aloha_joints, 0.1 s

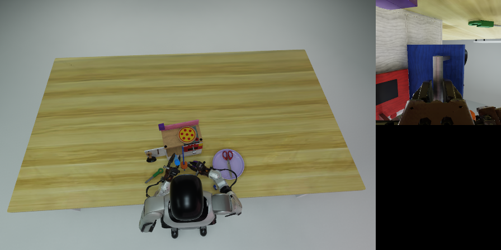R joints -2 -27 30 11 20 -15 36, 254 -16 111, 50 85 -17, -86 50 0, 11. L joints 15 20 -27 -14 19 -22 14, 265 48 229, 88 -38 28, 25 88 41, 22. Camera -110 -7 1299, 46 -1 -89, -4 -100 -1
[0.263, 0.358, -0.467, -0.242, 0.336, -0.389, 0.241, 0.27, -0.032, -0.474, 0.528, 0.188, 0.349, -0.268, 0.626, 0.14]

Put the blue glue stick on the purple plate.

[0.264, 0.414, -0.465, -0.361, 0.455, -0.416, 0.230, 0.00, -0.032, -0.474, 0.528, 0.188, 0.349, -0.268, 0.626, 0.00]
